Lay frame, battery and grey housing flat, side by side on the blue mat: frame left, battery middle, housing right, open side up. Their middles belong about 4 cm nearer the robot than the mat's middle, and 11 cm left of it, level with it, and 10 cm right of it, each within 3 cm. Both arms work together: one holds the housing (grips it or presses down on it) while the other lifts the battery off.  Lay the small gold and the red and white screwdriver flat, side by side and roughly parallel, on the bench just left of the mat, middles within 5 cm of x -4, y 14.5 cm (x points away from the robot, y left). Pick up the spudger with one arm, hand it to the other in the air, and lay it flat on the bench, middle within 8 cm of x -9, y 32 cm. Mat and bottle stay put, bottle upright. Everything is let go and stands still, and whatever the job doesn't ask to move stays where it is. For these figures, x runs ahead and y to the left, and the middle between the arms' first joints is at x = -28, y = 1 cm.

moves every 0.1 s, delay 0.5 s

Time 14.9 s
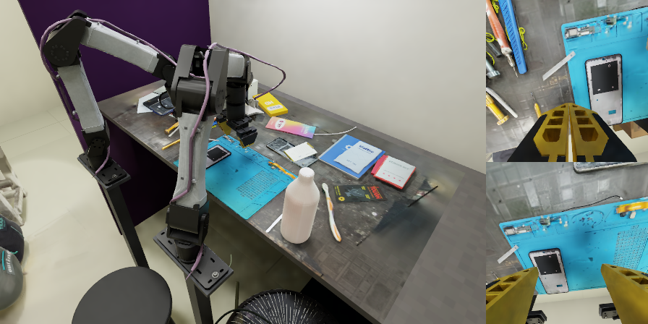C539 R499641441502600502562500422086 L467641459525596511558494419000

R544504500498503500500 L561489507511508482500
R543504500497503500500 L562488507511508481500
R544505499497503500500 L563487507511508481500
R544505498497504500500 L562487507511508481500
R543505497497504501500 L563486506511508481500
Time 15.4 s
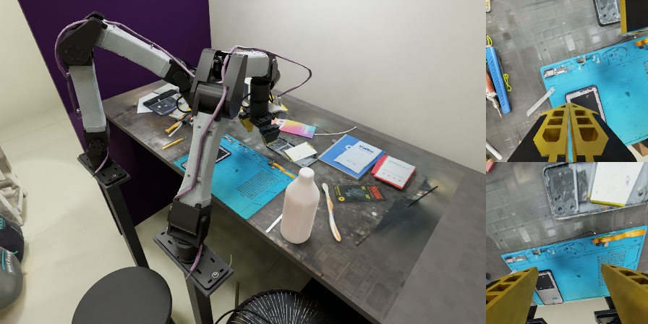C539 R517640444504600503558501418086 L485640459540590515549492413000

R543505496497504501500 L562486505511508480500
R541510496498504500500 L562485504510508480500
R538515494499504499500 L561485504510508480500
R524515491498503500500 L548485503508506484500
R517519493498502501500 L543487502508505485500
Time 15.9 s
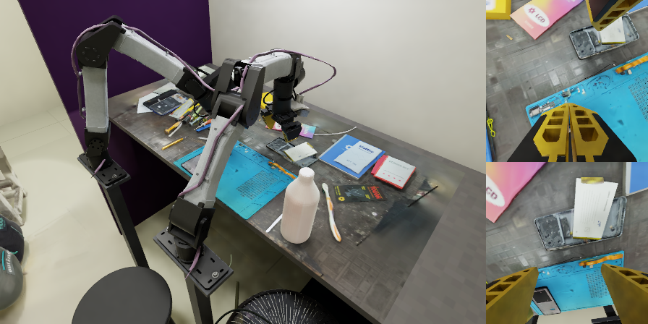C539 R534639448505600505554501416086 L503640460555582517539493408000

R513521496 L539490501507505486500
R514523498499502500500 L540493501507505486500
R513522499 L534495501506505487500
R510517499 L528497500505504488500
R509514498 L524496500504504488500
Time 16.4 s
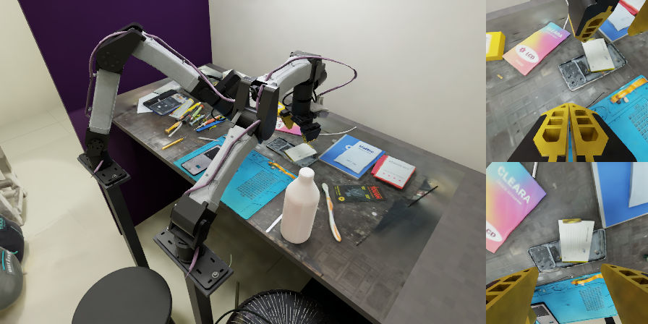C539 R549641448507600506549501413086 L520639461568571519530496405000

R508513497 L522497499504504489500
R507512497 L520499499504504490500
R507512496 L518501499503503491500
R507512496 L517503498503503491500
R506511496 L516504498503503491500
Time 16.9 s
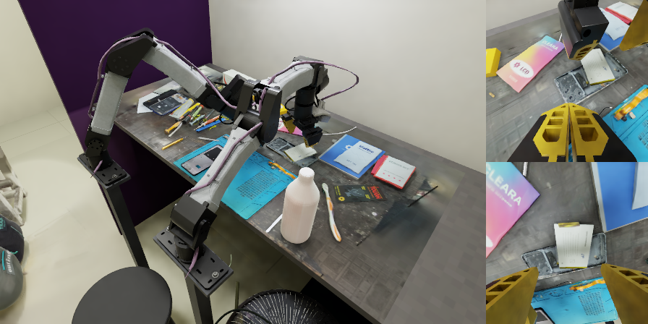C539 R550645449507600505549501413086 L527640461574564519526498403000

R504509497 L514502498503503492500
R502505499 L511501498502503494500
L509500497502502495500
L508500498502502495500
R499498501 L508500498501502495500
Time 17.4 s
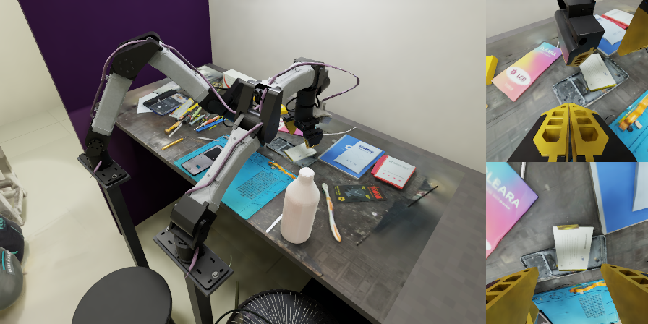C539 R552647448507600505548501412086 L531642461578560519524499403000

R500497501 L507500498501502495500
R500497501 L506501498501501496500
R500497500 L504501498
R500497501 L503499499
R500497501
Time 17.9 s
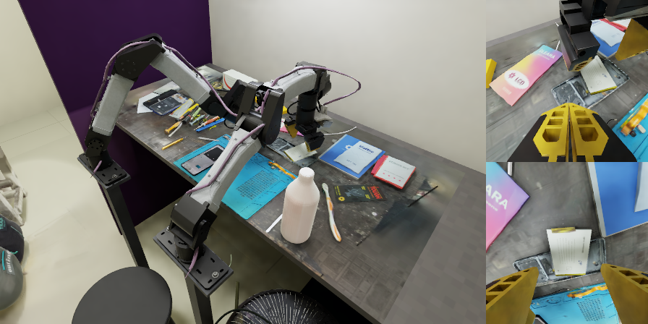C539 R552649448507600504547500412086 L532641461580558518523500403000

R500497501
R501498501
R501498501
R501498501
hold
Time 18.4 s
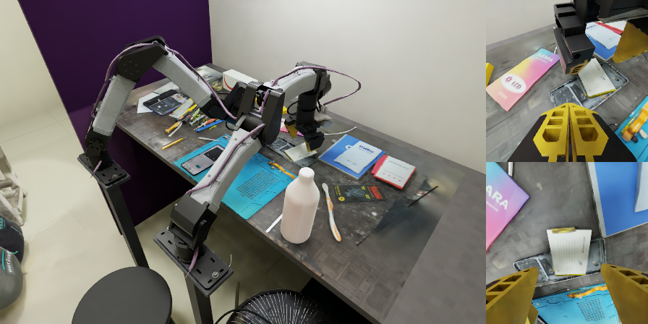C539 R552648448507600504547500412086 L534642460582555518521500402000

hold
hold
hold
hold
R502508500499500501500 L506509500
R504514500 L511516500
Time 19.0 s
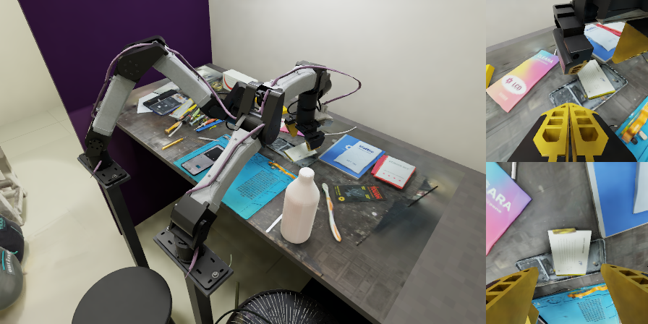C539 R553648448507600505547501412086 L534642461582554518521500402000

R504518500 L514517500
R501521497497500502500 L514513499
R500520496497500503500 L513503499501500497500
R500520496497500503500 L513498500501500495500
R499519496497500503500 L512497501501500495500
R499516497497500502500 L510499501501500496500
R499514498 L508502501
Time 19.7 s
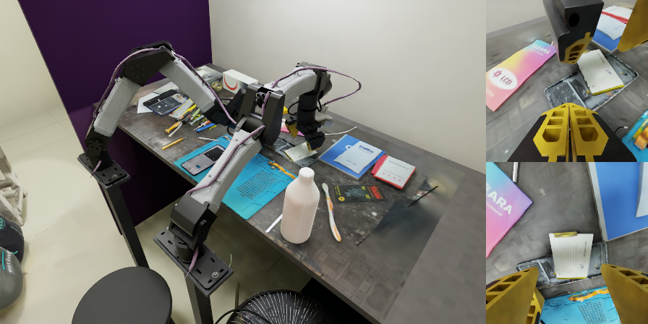C539 R553649449508600505548501412086 L534650460580558517521500402000

R499514498 L506505500
R499515498498500502500 L505508500
R499515497497500502500 L504509500
R498513497497500502500 L502509500
R499510498 L501509499
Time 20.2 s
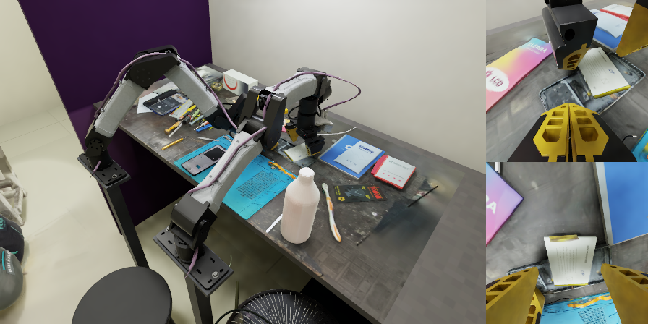C539 R553653448506600503548500412086 L537652460581556517521500402000

R499505498 L500509499
R499503498 L500509500
R499504498 L500509499
R499504498 L499509499
R499504498 L497509499499499503500
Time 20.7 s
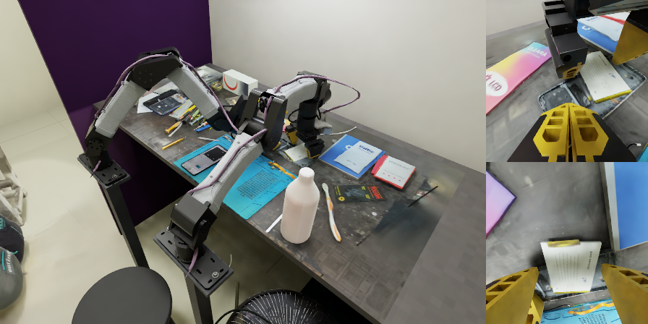C539 R554657449506600502548499412086 L538652460583553517521500402000

R499503498 L496509499499499503500
R499503498 L496508499499499503500
R499503498 L496508499499500503500
R499503498 L496508499499500503500
R499503498 L497508499499500503500
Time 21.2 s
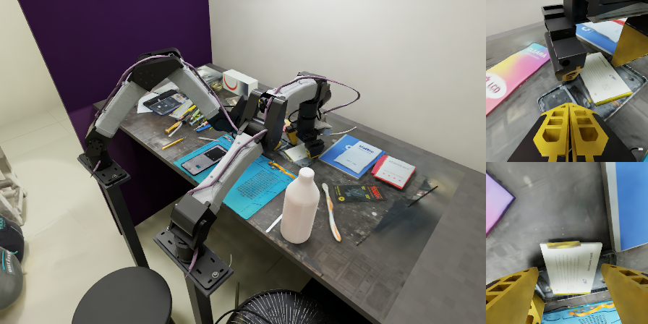C539 R554657449506600502548499412086 L539652460583552517521500402000

R499503498 L497508499
R499503498499500501469 L497507499
R499503498499500501470 L496507499
R499502498499500501483 L496507499
R499502498499500501492 L496507499
R499502498499500501492 L496507499
R499502498500500501492 L496507499
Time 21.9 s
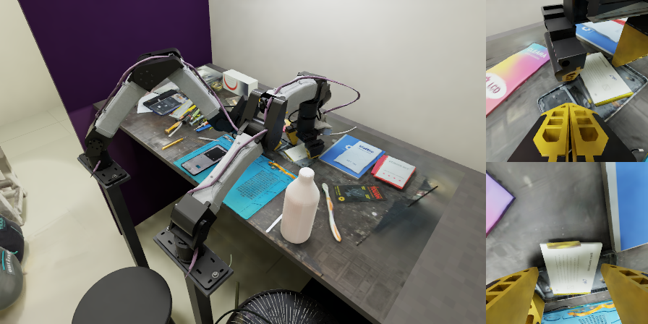C539 R554657449506600502548499412079 L539652460583552518521500402000

R499502498 L496507499
R499502498 L497506499
R499490498501500499490 L497506500
R499478498502500498490 L497505500
R500464499504500497490 L497505500
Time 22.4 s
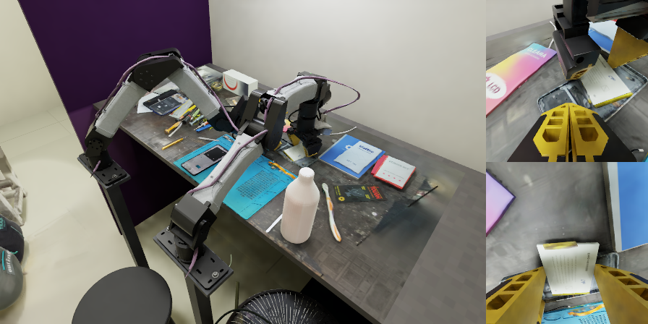C539 R554657449505600502548499412065 L539652460583553518521500402000

R500451499506500495490 L497505500
R500451500506500495490 L497505500
R502453503507500494490 L499494500
R503457505508500494490 L500485501
R504461507508500494490 L501479501
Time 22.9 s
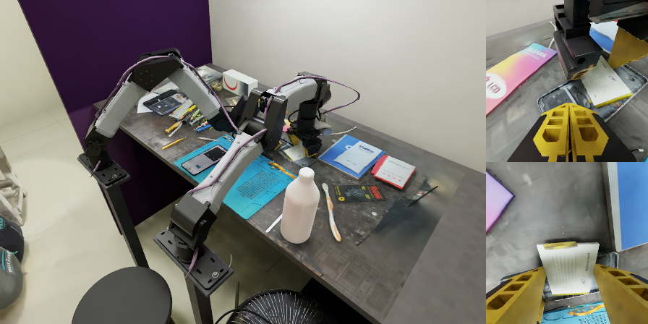C539 R553657448505600502548499412065 L539652460583553518521500402000

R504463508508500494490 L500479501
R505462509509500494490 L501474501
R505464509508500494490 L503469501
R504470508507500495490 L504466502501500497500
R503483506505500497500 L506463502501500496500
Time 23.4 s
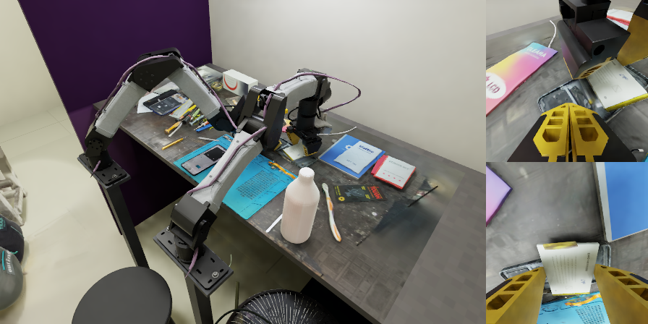C539 R552654446504600500548498412065 L539652460582554517521500402000

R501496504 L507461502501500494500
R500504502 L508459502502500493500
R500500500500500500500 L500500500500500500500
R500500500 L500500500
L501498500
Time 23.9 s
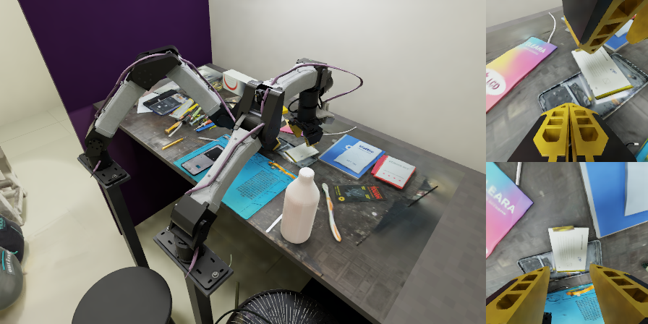C539 R554645448509599506548501412054 L538652460579559517521500402000

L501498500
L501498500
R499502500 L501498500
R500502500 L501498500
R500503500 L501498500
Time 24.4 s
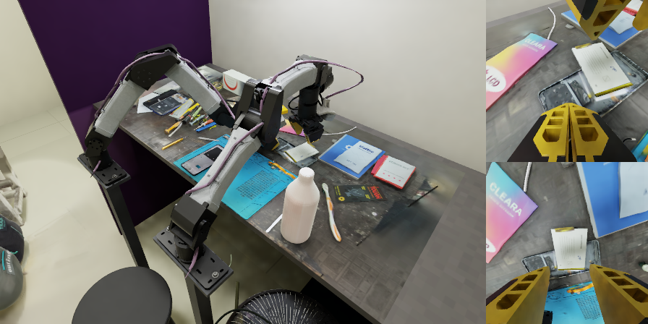C539 R554643448510599508548502412054 L537652460577561517522499402000

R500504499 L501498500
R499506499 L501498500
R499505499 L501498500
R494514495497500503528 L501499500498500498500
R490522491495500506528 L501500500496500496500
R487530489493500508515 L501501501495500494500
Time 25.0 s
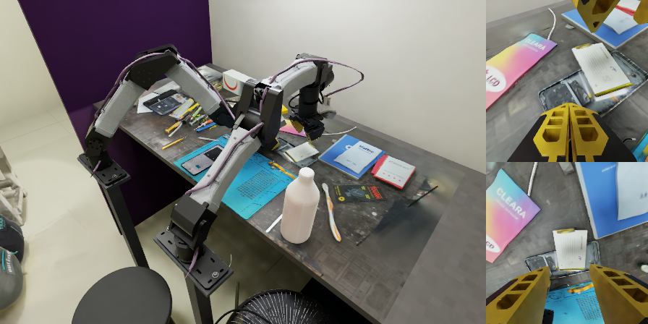C539 R554642449511599509548502412054 L537652460578561517522499402000

R490522494495500506500 L501502500494501494500
R492519497496499505500 L501503499493501494500
R493519497496500505500 L501503498494502496500
R495523497497500504500 L501504498495502497500
R496521497498500503500 L500504498496502499500
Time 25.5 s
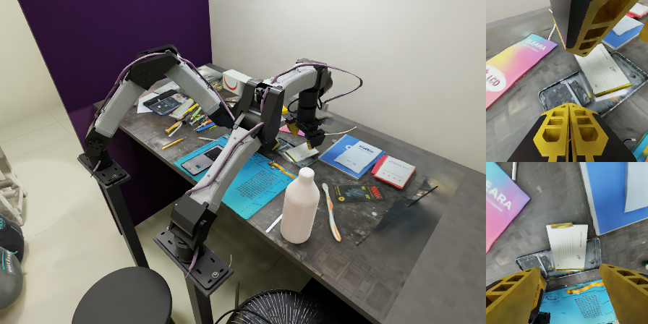C539 R552647446507600503548500412082 L537652460579559517522498403000

R497519498 L500505499496501500500
R498515500 L499505499496501500500
R500508503 L499505499496501500500
R500506503 L499505499496501500500
R500506503 L499505499496502500500
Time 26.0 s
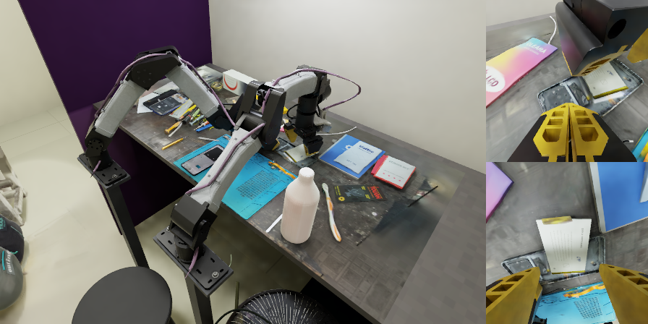C539 R551652444503600499548498412082 L538652460582555515522494403000

R499507501 L499505499496502500500
R499503501 L499505499497502501500
R499503501 L499505499497501501500
R498503500 L499505499497501501500
R498503500 L499505499497501501500
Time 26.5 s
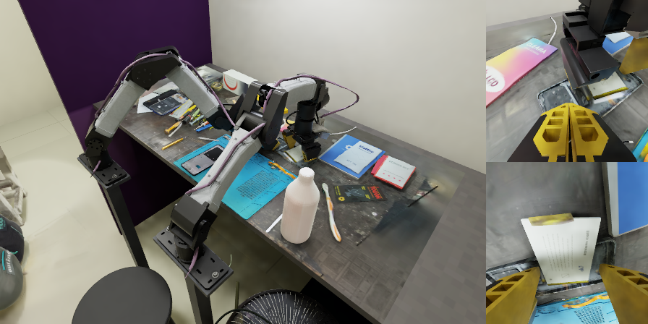C539 R550658444502600498548497412082 L538652460582555515522494403000

R498503500 L499505499497501501500
R499503501 L499505499497501501500
R498503500 L499505499497501501500
R499503499 L499505499497501501500
R499502499 L499505499497501501500
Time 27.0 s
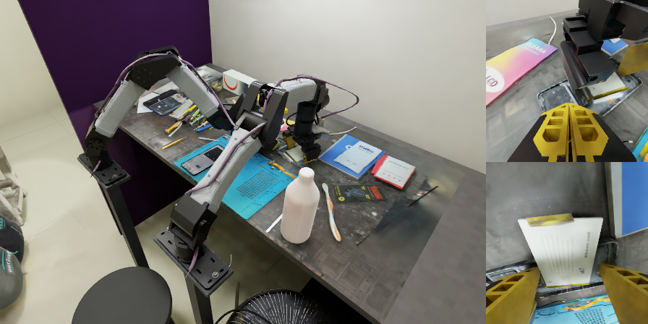C539 R550658444502600498548498412082 L538652460582555515522493403000

R499502500 L499505499497501501500
R499502499 L499505499497501501500
R499502499 L499505499497501501500
R499502500 L499505499497501501500
R499502500 L499505499497501501500
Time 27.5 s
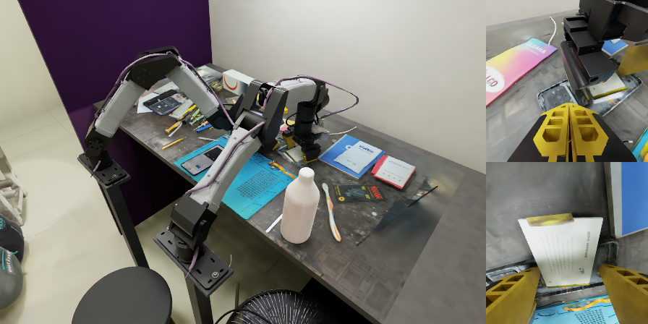C539 R550658444502600499548498412082 L538652460582555515522493403000

R499502500 L499505499497501501500
L499505499497501501500
L499505499497501501500
R500502500500500500474 L499505499497501501500
R500502500500500500474 L499505499497501501500
R500502500499500500486 L499505499497501501500
R499502499499500501493 L499505499497501501500
R499502500499500501493 L499505499497501501500
R500502500500500501493 L499505499497501501500
L499505499497501501500
L499505499497501501500
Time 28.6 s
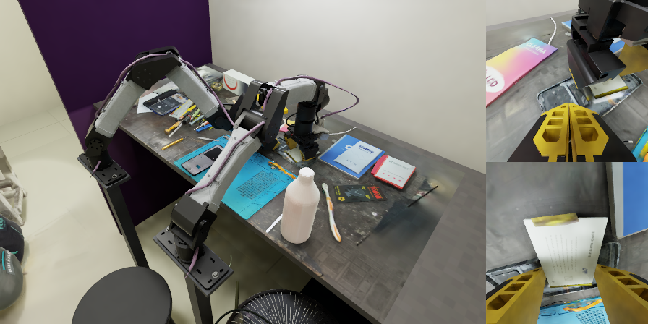C539 R550658444502600500548499412064 L538652460582555515522493403000

L499505499497501501500
L499505499497501501500
L499505499497501501500
L499505499497501501500
L499505499497501501500
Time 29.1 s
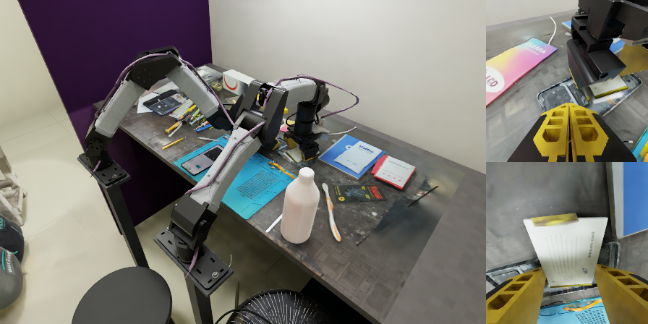C539 R550658444502600500548499412064 L538652460582555515522493403000

L499505499497501501500
L499505499497501501500
L499505499497501501500
L499505499497501501500
L499505499497501501500
L499505499497501501500
R500495500 L499505499497501501500
R500488500 L499505499497501501500
R501478500 L499505499497501501500
R503467501501500498490 L499505499497501501500
R506458503504500496490 L499505499497501501500
R508449503507500494490 L499505499497501501500
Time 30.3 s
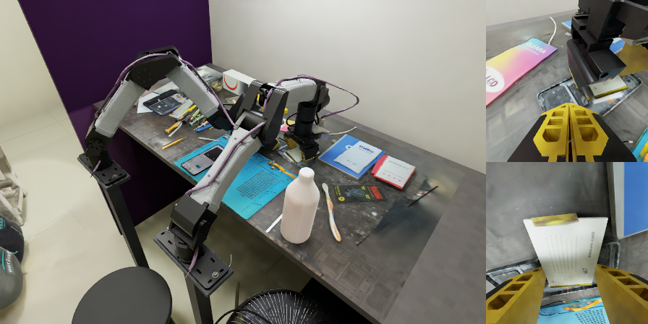C539 R550658444501600500548499412064 L538652460582555515522493403000

R506455501506500494490 L500494500497501501500
R502464500505500496490 L501485500497501501500
R501466500504500496490 L501479501497501500500
R502466500504500496490 L502478501497501500500
R502466500504500496490 L502473501497501499500
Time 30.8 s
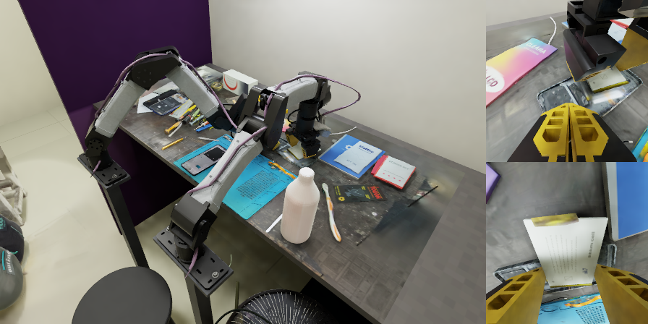C539 R551655446502600500548499412064 L538652460582555515522493403000

R502466501505500496490 L503468502498501498500
R503469501505500496490 L504465503498501497500
R502472501504500496490 L505463504498501496500
R502478501503500497490 L507460505499500494500
R501488500 L508457506500500493500
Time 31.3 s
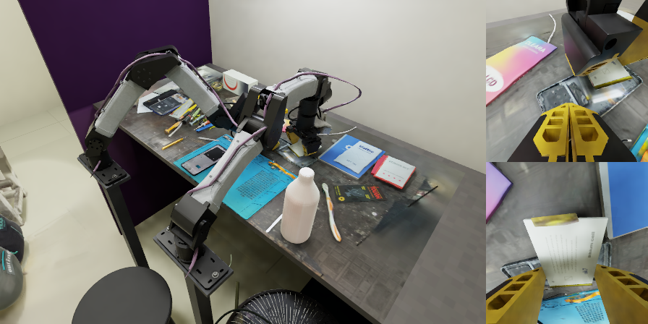C539 R551653446502600501548500412064 L538652459581557514522493403000

R501498500 L509454506500500492500
R501503499 L510452507500500491500
R501503500 L511452507501500490500
R501503500 L513452508501500489500
R501503501 L513452508502500489500
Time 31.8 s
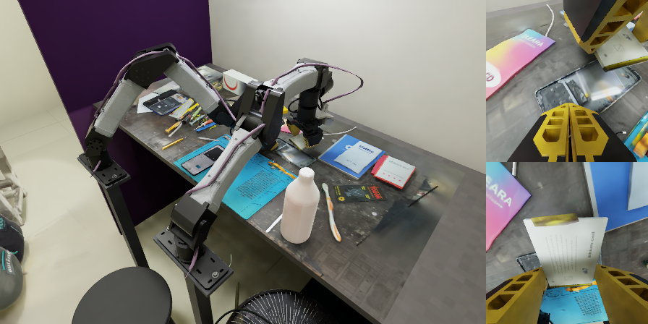C539 R552645447505600505549502413064 L536652459578562512521492403000

R501504501 L514451508502500488500
R501504500 L514451508502500488500
R501505500 L514451508502500488500
R500506500 L514452508502500488500
R500505500 L517453508503500487500
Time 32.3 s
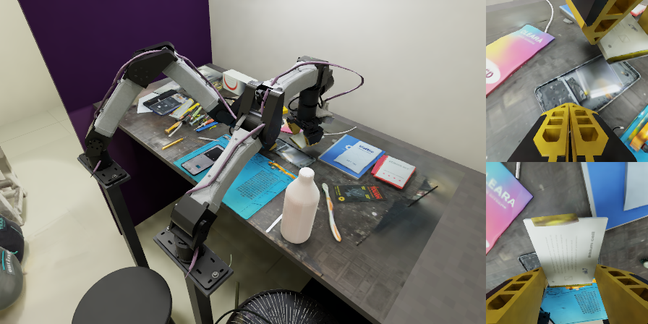C539 R552644446505600505548502413064 L535652458576564511522492403000

R500505499 L517457506503500487500
R500505499 L514469503502500490500
R500505500 L508485501501500493500
R499505499 L504498500501500497500
R499505499 L501503499
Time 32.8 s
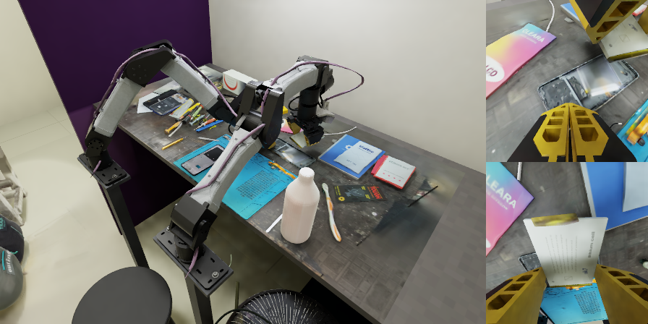C539 R552644447506600505548502413064 L535648460576564511522491403000

R499505499 L500505499
R500503500 L499506499
R500503500 L498507499
L498507499
L498507499
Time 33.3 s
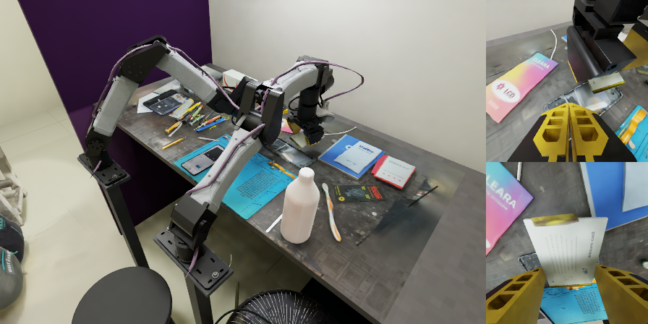C539 R552644446506600505548502413064 L539639461582556512521491403000

R500498501 L498507499
R500498501 L498507499
R500498500 L498507500
R500498500 L498507500
R500498500 L498506500
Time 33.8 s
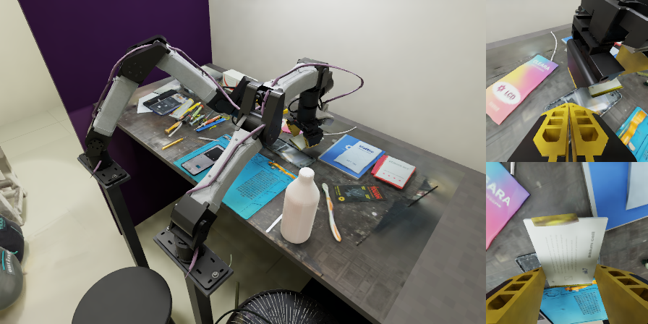C539 R552645446505600504548501413064 L539638461583555512521491403000

R500498500 L499505500
R500498500 L499504500
R500498500 L500503500
R500498500 L500503500
R500498500 L500503500
R500498500 L500503500
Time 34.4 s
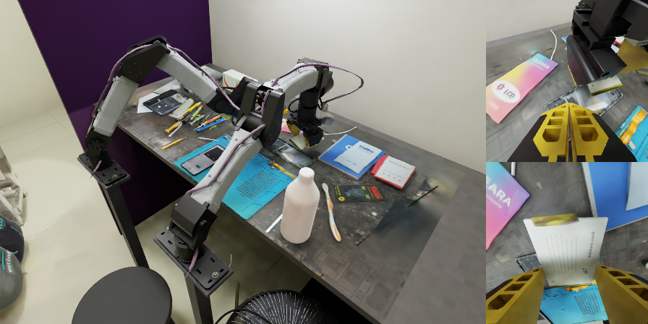C539 R552645446505600504548501413064 L539639461582556512521491403000

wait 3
R500498500
R500497500
R500497501
R501497501
R501496501
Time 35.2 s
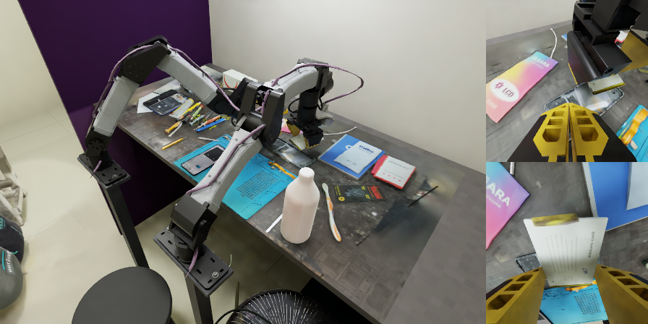C539 R552646446505600504548501413064 L538640460582556512521491403000

R501496501
R491497497 L493493505498498503519
R482497493501498499490 L485486510496496507519
R471497488500496500490 L476479516494493511513
R470493493503496498490 L470467523494491512500
R466495496504494497490 L467457527494490511500
R463499496503494498490 L465458528494489511500
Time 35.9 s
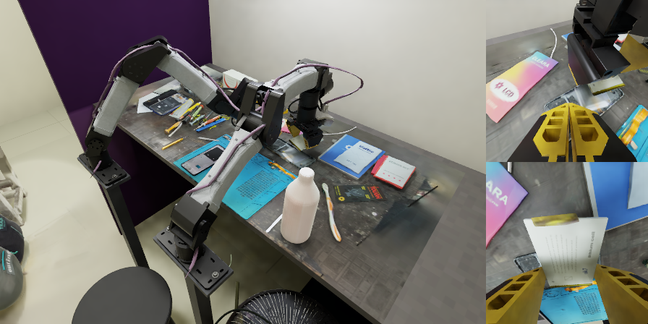C539 R552646446504600503548501413064 L538640460582556512521491403003

R462501494502494499490 L461471526493489513500
R463502493501494500490 L457484524492490515500
R463503491501495500490 L454492524492490516500
R462502490500495500490 L454491523492490516500
R460502489500495501490 L456486523493490515500
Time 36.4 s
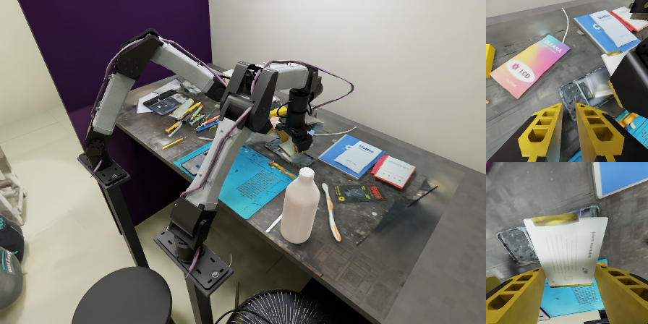C539 R540646437502600501551499414064 L530639467571569514530488405018

R460502489500496501490 L458482522493490513500
R460503488500496501490 L457482522493491513500
R460503487500497501490 L455484521493491514500
R459504486499497502490 L455485521493491515500
R459504486499497502490 L455487520493491515500
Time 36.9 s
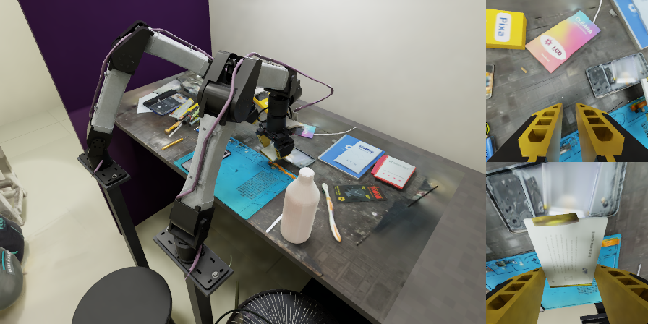C539 R525646431502600500558499419064 L515639478553583515544487411018

R458504486499497502490 L454492519492491516500
R458504485499498502490 L451499519491491518500
R458504484499498503490 L450504519490491520500
R458505484498498503490 L449507518490491520500
R462511485498498503490 L452512513490492520500
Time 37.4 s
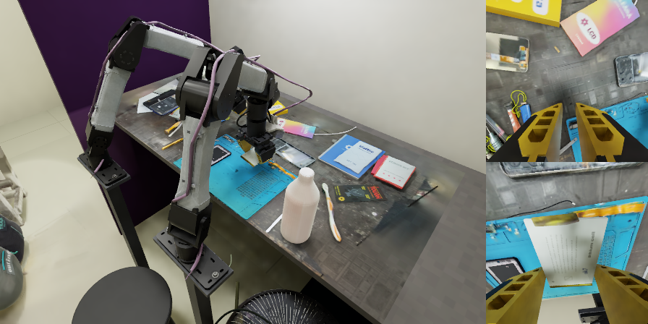C539 R510646425501600499565499424064 L502636489538592514557489419018

R467515487498499503490 L458514509491494518500
R474516489498500503490 L465513505492495516500
R483516494 L473514501493496514500
R488515497 L479511499494497511500
R491514499 L483510498495497510500
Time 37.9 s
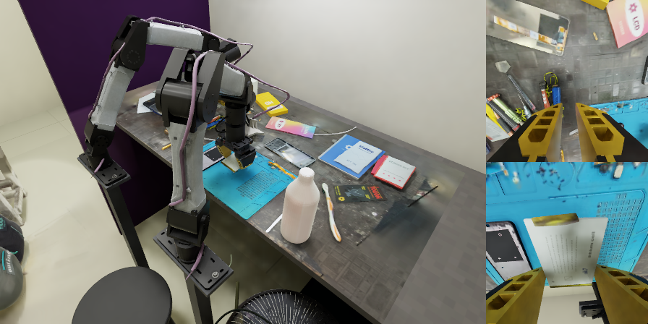C539 R494647418501600498570498429064 L486636501519598509570493429018

R492514498 L484507498496497508500
R492513498 L485506499497497508500
R492513497498500502490 L486503500497497506500
R492514496497500502490 L488501500498497505500
R492516495497500503490 L489499499498497505500
